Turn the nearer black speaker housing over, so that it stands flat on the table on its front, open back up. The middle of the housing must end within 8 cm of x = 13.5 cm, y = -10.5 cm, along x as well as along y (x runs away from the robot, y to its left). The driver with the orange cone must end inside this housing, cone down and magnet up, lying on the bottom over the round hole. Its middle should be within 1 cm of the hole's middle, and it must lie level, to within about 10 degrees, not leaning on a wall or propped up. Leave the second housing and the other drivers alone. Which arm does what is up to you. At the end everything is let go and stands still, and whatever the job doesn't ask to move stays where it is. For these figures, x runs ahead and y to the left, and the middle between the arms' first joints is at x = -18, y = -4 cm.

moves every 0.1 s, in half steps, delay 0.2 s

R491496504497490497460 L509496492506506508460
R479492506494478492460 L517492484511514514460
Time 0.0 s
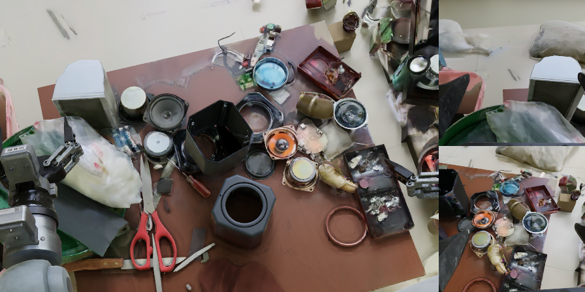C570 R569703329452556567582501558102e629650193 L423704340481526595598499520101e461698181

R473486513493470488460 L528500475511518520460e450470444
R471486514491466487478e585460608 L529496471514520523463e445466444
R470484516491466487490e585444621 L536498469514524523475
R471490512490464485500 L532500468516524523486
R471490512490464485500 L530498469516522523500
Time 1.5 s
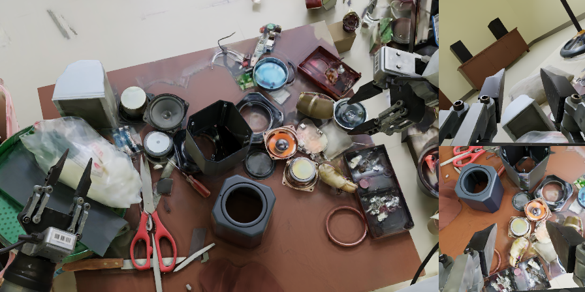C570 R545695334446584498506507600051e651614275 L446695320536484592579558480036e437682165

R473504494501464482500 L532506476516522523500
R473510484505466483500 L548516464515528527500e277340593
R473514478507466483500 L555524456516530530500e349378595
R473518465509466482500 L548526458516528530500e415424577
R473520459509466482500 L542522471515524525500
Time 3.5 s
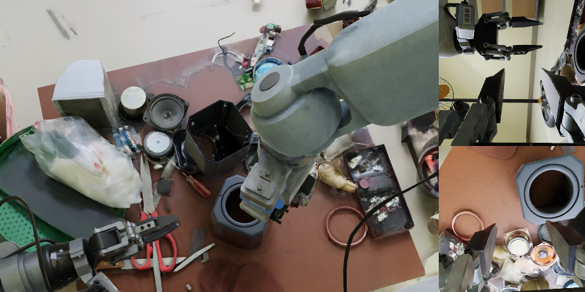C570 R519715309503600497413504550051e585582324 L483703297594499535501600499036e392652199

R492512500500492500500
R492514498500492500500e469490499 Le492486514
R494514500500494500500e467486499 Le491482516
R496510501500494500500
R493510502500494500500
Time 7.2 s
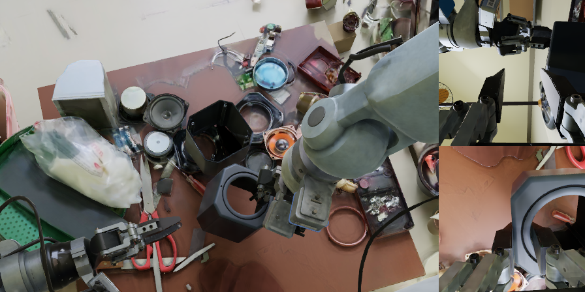C570 R515725308472596498407474527018e593584323 L483703297594500534499600500036e389648203

R499476498500490535490
R498476499499490537490
R499476502499490537490
R500478506500490535490
R498478506500490535490
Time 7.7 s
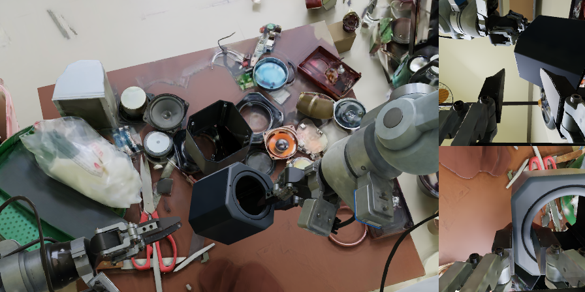C570 R514719306442581493419443516018e615588314 L483703297594500534499600500036e389648203

R498480506500490535490
R500480506500490535490e542546477
R502480507500490535490e532548484
R499480510499490537490
R500480508501488538490
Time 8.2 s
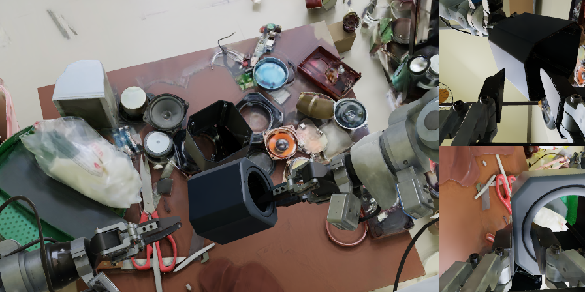C570 R513712306419557485442419507018e627597308 L483703297594500534499600500036e389648203

R502482509502488536490
R500480508500490535490
R498482508500490535490
R500482506500488535490
R500482506502488536490
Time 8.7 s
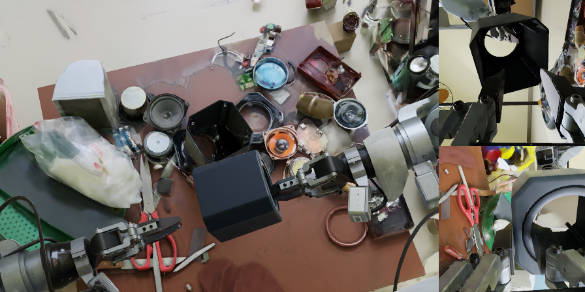C570 R512705306407526475473404502018e626608311 L483703297594500534499600500036e389648203

R500486508502490530490
R500490506501492523490
R498496506500496513490
R499500504
R499496504
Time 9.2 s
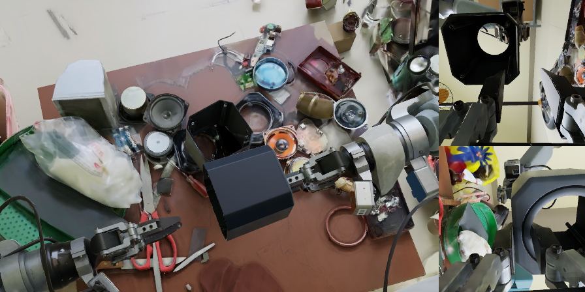C570 R512701307406501466499400500018e619618317 L483703297594500534499600500036e389648203

R497494503
R498496501
R498496501
R498496501
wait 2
L529500508
L558498517
L552494509
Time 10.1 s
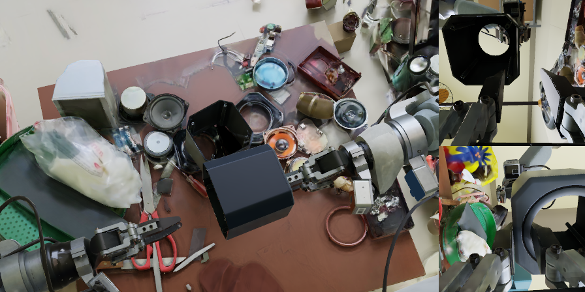C570 R512701307406500466500400500018e618619318 L484703297594501534499600500036e389648203

L545496509
L556502516498498499500
L563496514e507516533
L553498511e504510535
L527502506500502500465
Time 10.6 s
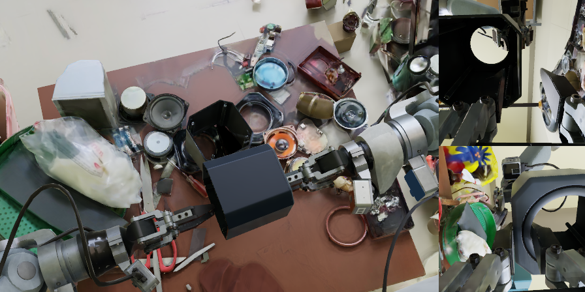C570 R512701307406500466500400500018e618619318 L497703302594500535500600500036e391653207

L510500501500502500465
L500502500500500500477
hold
hold
hold
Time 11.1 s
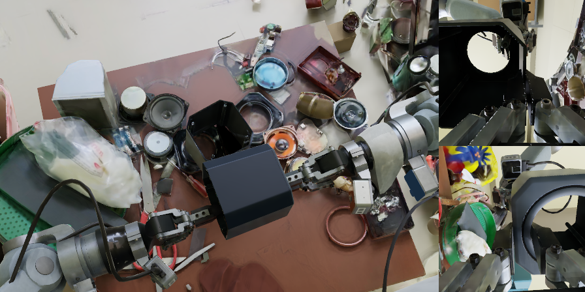C570 R512701307406500466500400500018e618619318 L502703303594500535500600500003e392654211

hold
R500500500500500500525
R500500500500500500525
R500502500500500500521
R502502501500500500507
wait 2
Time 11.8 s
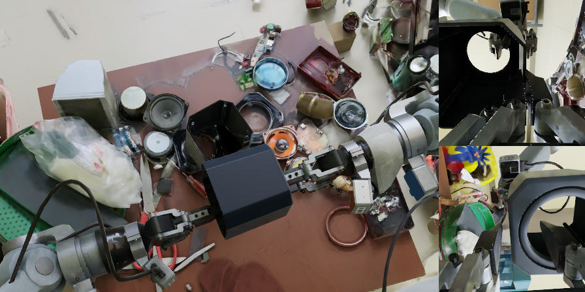C570 R512701307406500466500400500041e618619318 L502703303594500535500600500003e392654211

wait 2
R529502508
R557502519
R546504520
R543504523506500495533 L500506500498500508499
R557502527510496495533 L500510500495500515499
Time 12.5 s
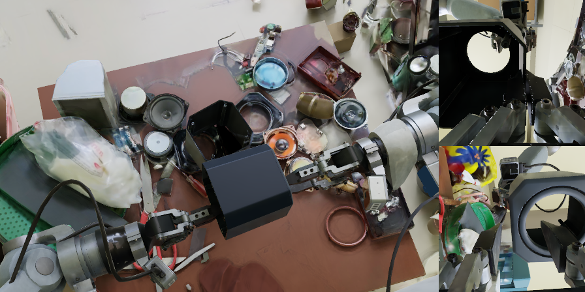C570 R519701309406500466500400501042e620618316 L502703303594500535500600500003e391653211

R565506536510498495523 L498504501495500515499e486470504
R540512533519492491507 L498510501491500524499e484462506
R519518528527488485500 L498520499488500534499
R505514533532486484500 L501514498490502535499
R504514528532484484500 L502514499488502534499
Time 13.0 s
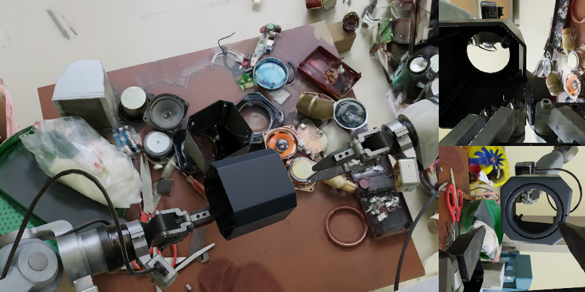C570 R530703315408510461494401489074e623614314 L501708303592520534482598492003e389648211

R504514528532486484500e507474492 L500514500488502534499
R504514528534486485500e509474490 L500512500490502535499
R501510525531486486500 L502514501490500535499
R499510525532484484500 L504514499488502532499
R501512523532484484500 L505516497488502534499
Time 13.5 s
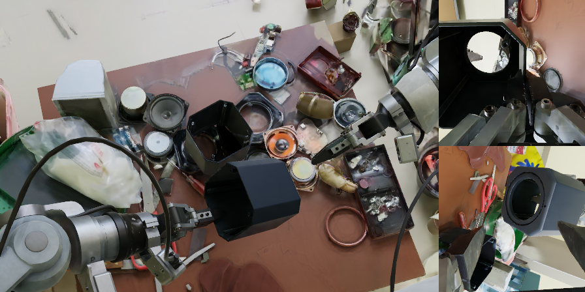C570 R532709322418536456483410460074e623607313 L500715303579553530450585481003e387643214

R501512523531484486500 L501516502490502535499
R501514523529486486500 L502514499488502534499
R501512523530486484500 L499518502487500536499
R502512521532484484500 L501518502488502534499
R500512521532484484500 L502520501488502534499
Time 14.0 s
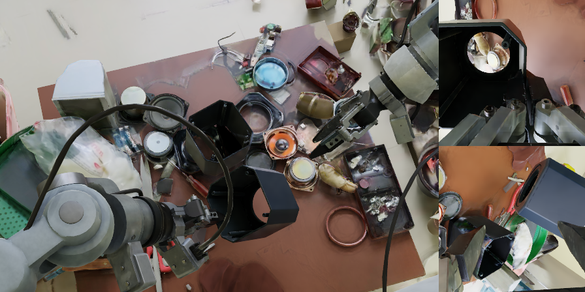C570 R534713329431559459478428434074e622600313 L499721302557580521426561472003e390643228

R501512519530484484500 L497522503487500536499
R501512519529484486500 L497522503487502536499
R503514520529484486500 L494522505487502536499
R503514520530484484500 L494524505487500536499
R497514518528482483500 L494530505490500535499
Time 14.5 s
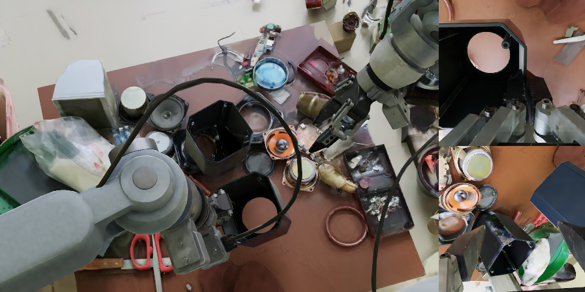C570 R535718335446579470480454414074e619593313 L499727302528596509410529468003e400645251

R495518515526480483500 L493536504488500532499
R494524515524478482500 L493548504492498521499e545470561
R488524511522476481500 L494556507497498510499e526466541
R483528509519474478500 L484536506500500506499
R482532505517472478500 L491512504
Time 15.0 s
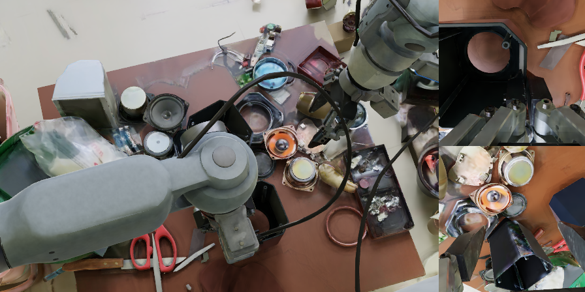C570 R535723341465592484491480402074e611587317 L500736302504600501406504466003e413643270

R481534507514472479500 L496500505e504468516
R483534508512476481500 L496500505e505460520
R488522507508484488500 L492500506
R490518507507486490500 L493500502
R493520510510486488500 L498500501
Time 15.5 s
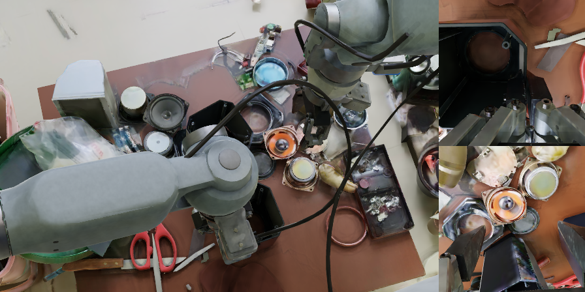C570 R530731343485598491511493401074e592586324 L499739302503600501406503467003e415637274

R488518505508488488500 Le508466517
R493514504505490491500e452496509 Le509462519
R493508504504492495500 L494500505
R498508506506494493500
R498510508506494493500
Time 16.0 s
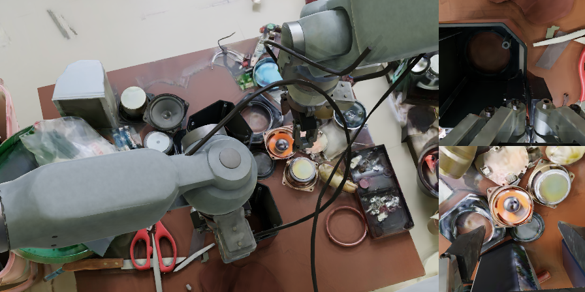C570 R528735344494600496521497402074e581586327 L498739302503600501406503466003e415634275

R495512503504492493500 Le507476512
R494510505504492493500 Le507474512
R494506505503494497500
R499502504e484494499
Re488492499
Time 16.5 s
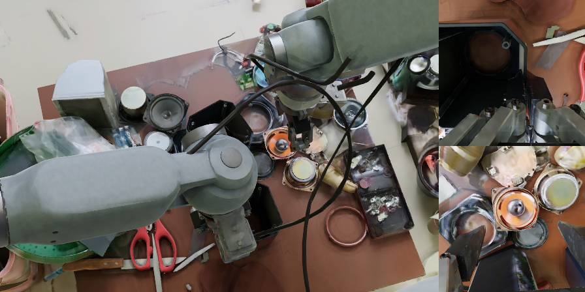C570 R527737345500600499527499404074e574586328 L498739302503600501406503466003e416631277

R501498504
hold
hold
hold
hold
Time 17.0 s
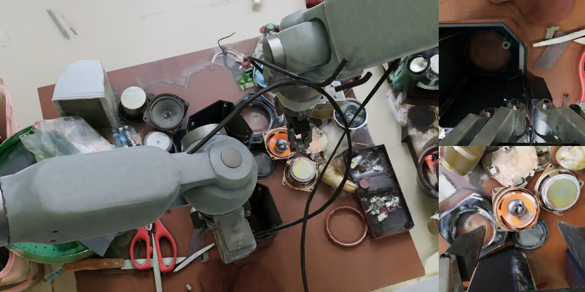C570 R527738345500600500528500404074e572586328 L498739302503600501406503466003e416630277

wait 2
L500500500500500500529
L500500500500500500529
L501500498500500500522
L501500498500500500506
hold
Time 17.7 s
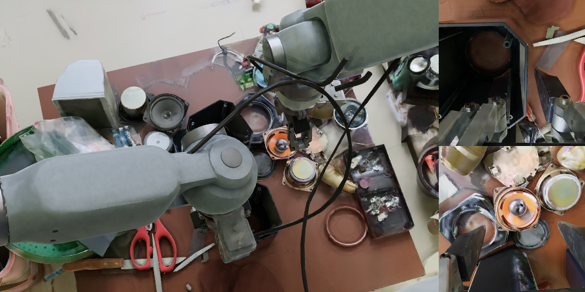C570 R527737346500600500528500404074e572586328 L498739302503600501406503466026e416630277

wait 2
R500524500 L500482500
R500544500 L500468500
R501550496 L501462504
R501532498 L501476502
R500524500 L499480502e502474507
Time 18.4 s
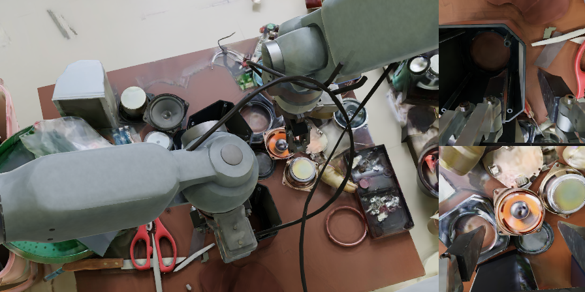C570 R527742346500600500528500404074e571589329 L498735302502600500406502466029e416628277

R500524500 L498482501e502470507
R501524498 L497482503
R499520498 L500488500
R499518498 L500490500
R499516498 L499488502
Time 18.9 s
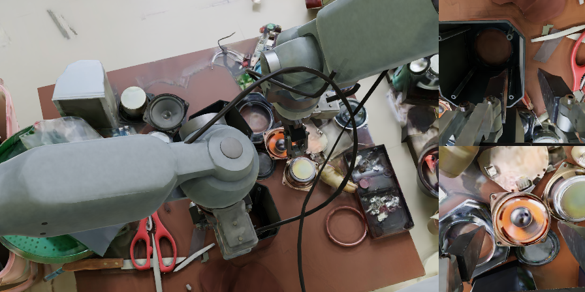C570 R527748346500600500527500404074e569594330 L498731302503600501406503466029e415623277

R499516498 L501486502e505478506
R499516498 L501488502e505476506
R499512498 L497492503
R499506498500500500476
R498502499500500500476
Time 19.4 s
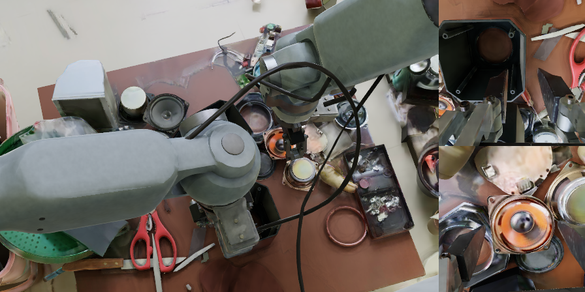C570 R527752346500600500527500404074e568597331 L498728302503600501406503466029e416620278

R499502498498500499483
R499502496498500499487
R499502496500500500487
R499502496500500500487
R499502496
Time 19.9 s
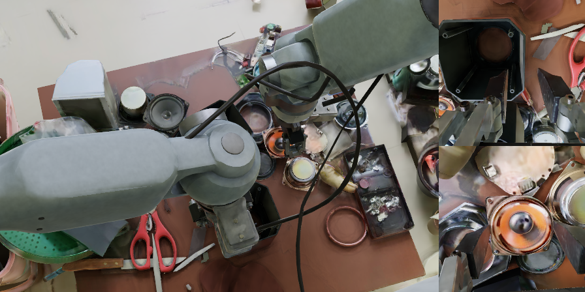C570 R527752347500600500527500404064e568598331 L498728302503600501406503466029e416619278

R499502496
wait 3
R501472498 L500494500502500492533
R501442496 L498486499507500483533
R500444506 L498488501506498485523
R500444500495508509490 L500484500506500481507
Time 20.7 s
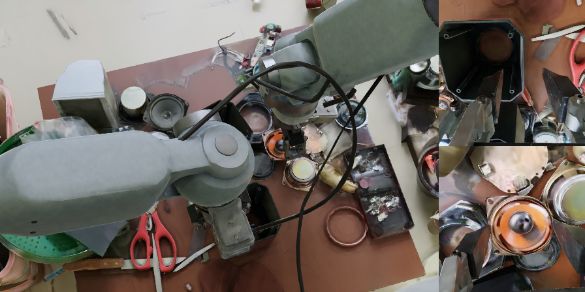C570 R527749345500600499527499404064e570596331 L498727302507600502406507466047e413619275

R504434487489514517490 L501476502510502474500
R502442494494512515490 L496482501508500479500
R501452488491514518490 L501480498509500476500
R501450475484520525490 L500474500512500468500
R506446479484524527490 L494472498512498466500
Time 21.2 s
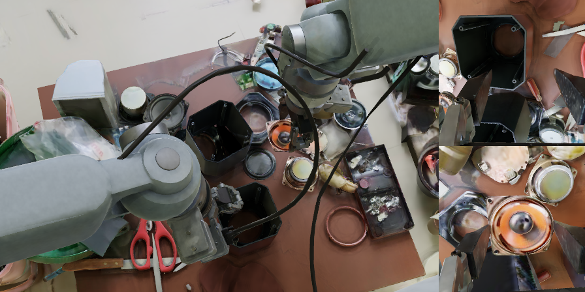C570 R527736343489599493520496402064e582586327 L497723303525596509409527467062e400619261

R502446478484522527490 L498472499512500466500
R504448478484522527490 L496474499512500466500
R502448478483522528490 L496474501512498466500
R501452475482522526490 L496476501512498466500
R499456477480520525490 L497478503512500466500e485526425
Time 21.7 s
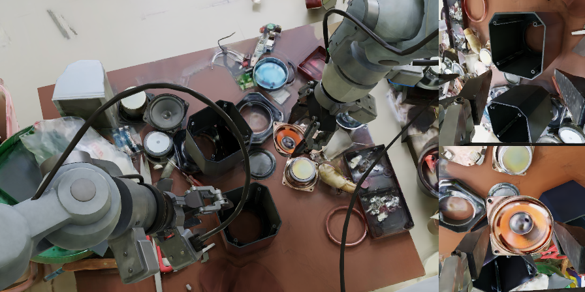C570 R527723336463591483502482402064e604585319 L496715303554582519423557472062e388622238

R492460477478518525490 L494482505512498466500e489528436
R492466479475518522490 L496484507512498466500
R488472484473516521490 L496486505510498467500
R487480486471516521490 L497488510510498467500
R486484485472514519490 L497490510512498468500
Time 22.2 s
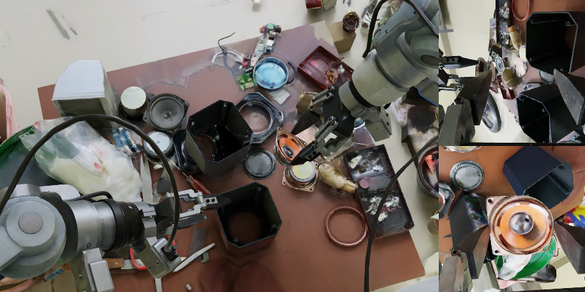C570 R525713328441576472492460409064e619590312 L497709303577557527446582481062e384627221

R484486485472514519490 L497492510512498468500
R482486484470514518490 L498492508512498466500
R484488483470512518490e494530513 L498494508512500468500
R484486483470512518490 L498494508510500467500
R484488483470512518490 L499492510512498468500
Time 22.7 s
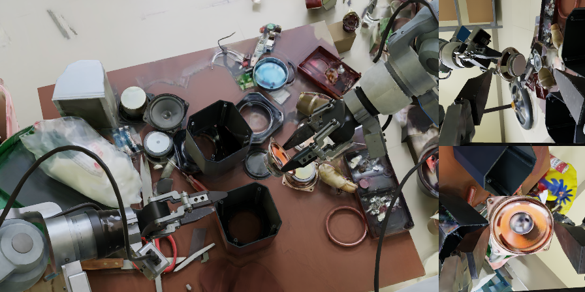C570 R520709322425554462490434425064e621598313 L498703305591526532475596492062e385633219

R484488483470512518490 L500498508510498474500
R484488483470512518490 L498500506506498479500
R482486482470512518490 L498502506503498490500
R484488483472512517490 L499506504
R491494489482506511490
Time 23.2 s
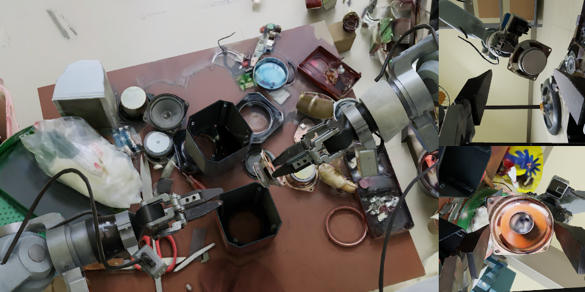C570 R516705316413528460496414449064e620607316 L499701306594501534500600499062e388641223

R492494491485504510490
R489488495485506510490
R492492491487506509490
R492492493487506509490
R495494496492504506490
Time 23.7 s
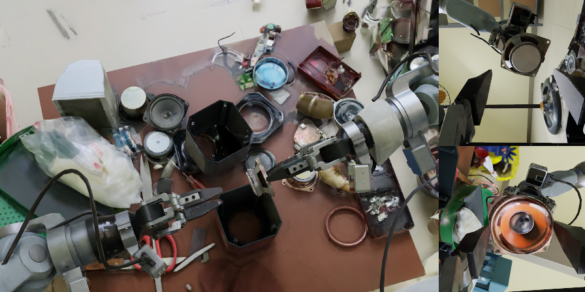C570 R513703313408511462503406465064e619615317 L499701306594500534500600499062e388642223

R495496496494502505490
R492490498490504507490
R492492493487504509490
R497496497493502504490
hold
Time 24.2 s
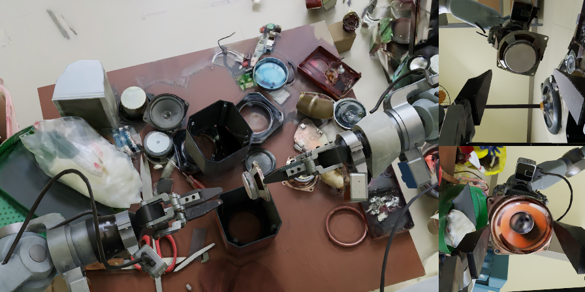C570 R511701311406502465507404474064e618619318 L499701306594500534500600500062e388642224

R498496506e492492506
R498496506e492492506
R499496504
R501498502
hold
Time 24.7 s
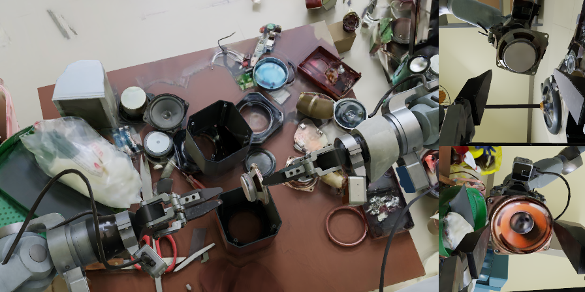C570 R511701310406500466508403476064e617619318 L499701306594500534500600500062e388642224

hold
hold
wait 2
L525498507500502500500
L550498513
L554494514500504500500
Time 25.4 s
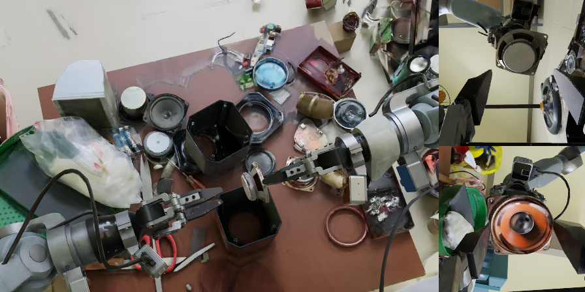C570 R511701310406500466508403476064e617619318 L499701307594501534499600499062e388642224

L547496512
L524496509501500498469
L508494502501500498469
L501498498500500500478
L498500499500500500488
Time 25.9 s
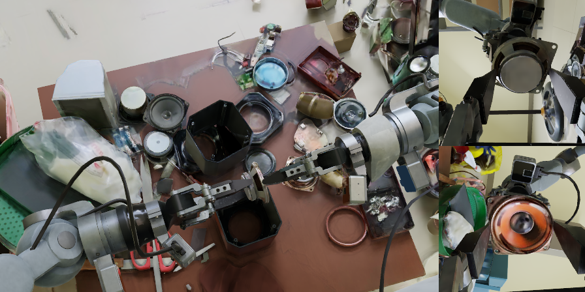C570 R511701310406500466508403476064e617619318 L509701310595501533499600500048e391646230

L498500499500500500488
L498500499500500500488
R499498502500500500522
R499498502500500500522
R500500500500500500517
R501502498500500500505
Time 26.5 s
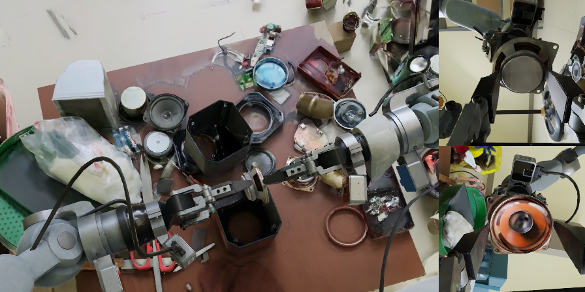C570 R511701311406500466508403476073e617619318 L509701310595501533499600500044e391646230

hold
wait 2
R528502510
R556500521
R544506519
R542502521505502491500 L502504499498500508490
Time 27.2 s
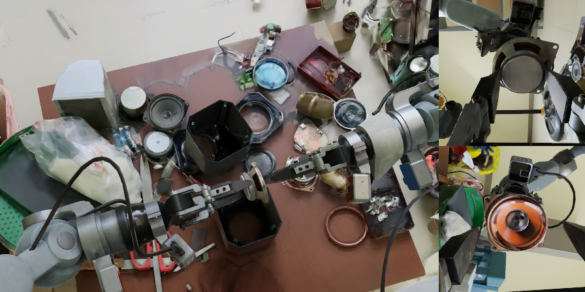C570 R514700311406499465510403476084e618618318 L509701310595501533499600500044e390645230

R558496521506500485500 L502508499494500515490
R565496527507502483500 L502502499494500513490
R562494524509500478500 L505506497494500521490
R565492525511500470500 L506514495490500528490
R542490521508502481500 L506498495494500519490
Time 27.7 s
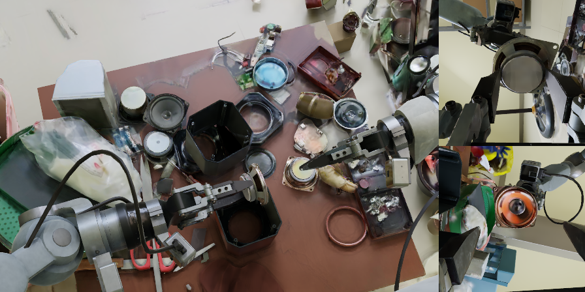C570 R529701317407512466498404472084e626612311 L509704310594512533488599496044e389642229

R531490515506502487500 L506500495494502521490
R538496511506500481500e539482453 L504514495489500530490
R524494511505500489500e529492465 L507508496488500532490e496482505
R503494505 L508508494488502532490e500486513
L506506500490502533490
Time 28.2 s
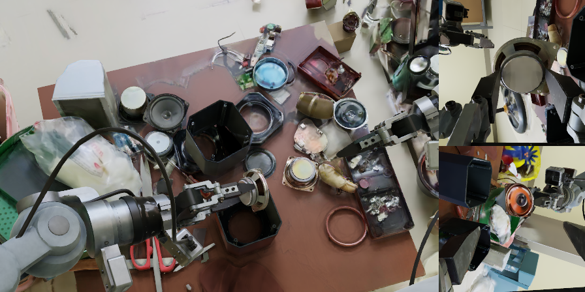C570 R540700321410530468481408466084e636604301 L509708309587539531463592486044e387635229

L508506500490502533490
L509506496490502533490
L509508498490502533490
L507508498490502535490
L506510500490500535490
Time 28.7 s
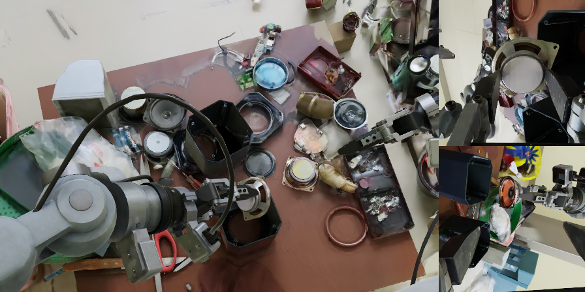C570 R540699322410531468481408465084e637604300 L509713308569568524437573476044e389631238

L507510498490502533490
L505510497490502535490
L502512501490500535490e550494579
L503512503490500535490e556498579
L503514503488500534490
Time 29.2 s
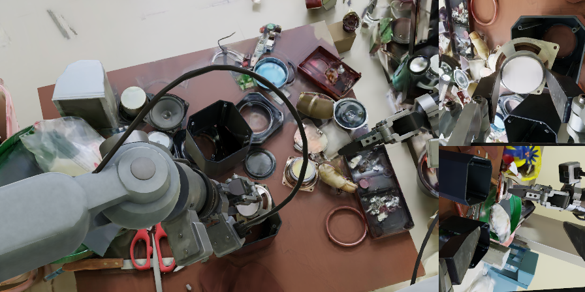C570 R540699321410531468481408466084e637604300 L509718307544589515417546470044e398626257

L505512506489500530490
L502506509494500519490
L499508504494500519490
L496514499493498525490
L502510501493500523490
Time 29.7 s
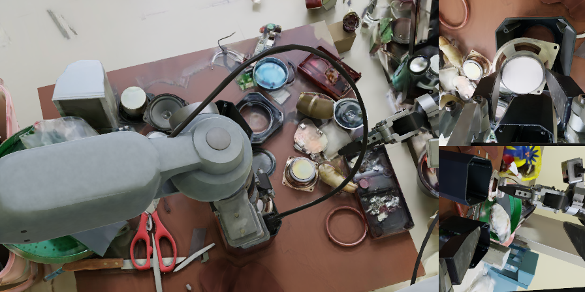C570 R540699321411531468481408466084e637604300 L510721307519598506408520467044e412625274

L498510501492500521490
L497510503492498521490
L497506503497498512490e536478525
L499502504e514478510
L493500502
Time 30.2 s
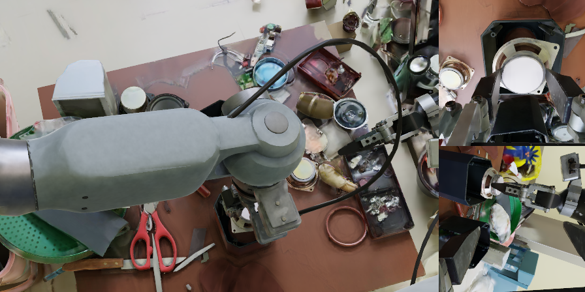C570 R540699321411531468481408466084e637604300 L510723306501600500406501466044e425623284

hold
hold
L500524500
L500546500
L497566497
L497568497
